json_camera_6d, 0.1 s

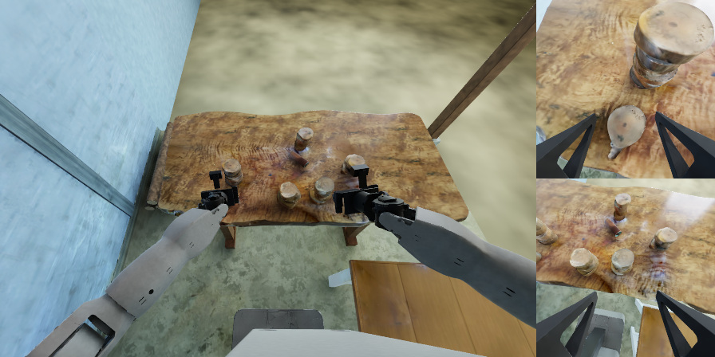R 259 53 712, -10 -14 99, 99 -14 8, 89. L -187 63 889, -10 -14 99, 99 -14 9, 89. Head 0 58. Camera 849, 0 -53 -85
{"right": {"position": [0.259, 0.053, 0.712], "rotation": [-0.130, -0.980, -0.150, 0.987, -0.143, 0.079], "gripper": 0.089}, "left": {"position": [-0.187, 0.063, 0.889], "rotation": [-0.123, -0.981, -0.148, 0.987, -0.136, 0.086], "gripper": 0.089}, "head": [0.000, 1.016]}

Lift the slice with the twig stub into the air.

{"right": {"position": [0.259, 0.053, 0.712], "rotation": [-0.130, -0.980, -0.150, 0.987, -0.143, 0.078], "gripper": 0.090}, "left": {"position": [-0.186, 0.071, 0.897], "rotation": [-0.121, -0.981, -0.149, 0.988, -0.134, 0.081], "gripper": 0.090}, "head": [0.000, 1.017]}
